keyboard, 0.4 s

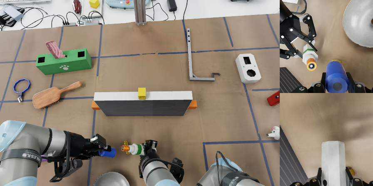R -29 734 81, -24 86 46, -30 38 -87, 39. L -167 671 73, 59 81 -5, -75 53 -39, 36. Camera 813, -5 91 41, 100 6 0

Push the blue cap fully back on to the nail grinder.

R> x39 L> d8 r5 w1 k1 q2 l4 x35
